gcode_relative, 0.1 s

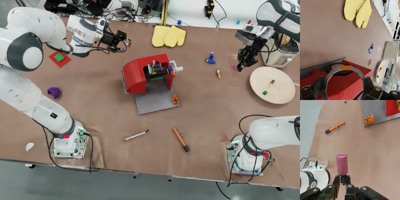R 328 -400 333, -44 22 -87, 89 25 -39, 12. L 503 230 243, 16 -77 -62, 28 -57 78, 78. Camera -283 28 1110, 44 3 -90, 9 -100 1

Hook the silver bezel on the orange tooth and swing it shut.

T1 G91 G1 X-0.8 Y7.7 Z3.9 A0.1 B1.3 C0.6 S0.2
T2 G91 G1 X-5.7 Y-3.2 Z2.4 A-0.6 B1.2 C0.9 S37.7
